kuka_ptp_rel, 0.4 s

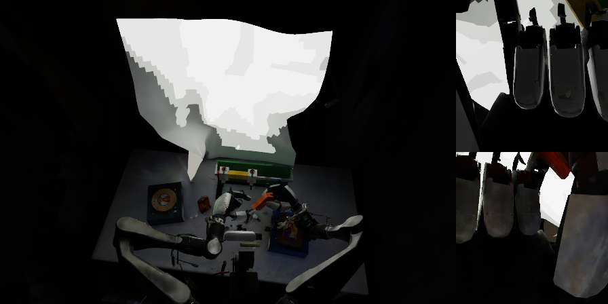R joints -63 -61 64 7 81 41, 368 -123 276, -9 56 83, -97 -25 6, 19, tips 44 94 67, 47 49 74, 26 76 7, 41 75 -8, 54 72 -21. L joints 26 -68 22 110 82 -107, 346 -59 266, 26 -95 20, 96 25 -7, 37, tips 45 -101 68, 44 -39 72, 25 -71 7, 30 -78 -18, 50 -69 -22. Camera -93 22 1288, 56 0 -83, -2 -100 -2

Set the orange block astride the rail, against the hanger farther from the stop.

R: GRIP(0.0)
L: PTP_REL {A1 2.29, A2 -4.09, A3 3.66, A4 2.53, A5 1.72, A6 -2.03}
L: GRIP(33.8)
